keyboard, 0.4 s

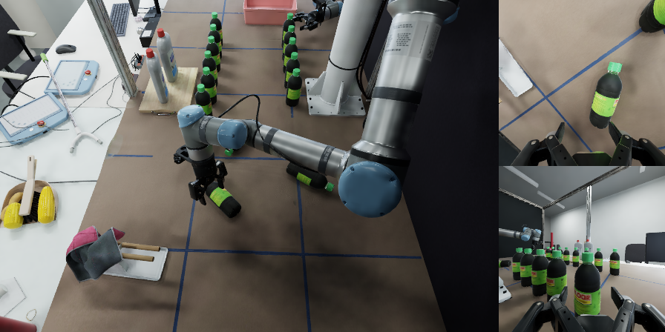R 251 875 1587, -86 4 -50, -50 0 86, 88. L -127 874 500, 12 95 -29, 60 16 78, 88. Camera 993, 0 81 58, 100 0 0

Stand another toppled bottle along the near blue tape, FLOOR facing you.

L> d4 f4 w11 e2 l1
